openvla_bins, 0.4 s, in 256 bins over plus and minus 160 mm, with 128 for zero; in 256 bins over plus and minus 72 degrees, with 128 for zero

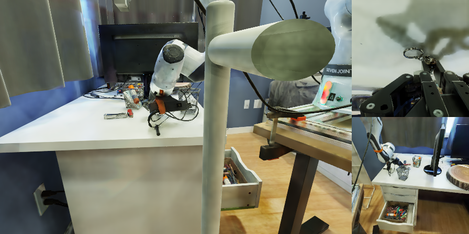R -102 -29 845, -28 48 83, -92 11 -37, 14. Camera 250, 0 -95 -31

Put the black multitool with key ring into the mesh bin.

129 105 121 123 128 126 0
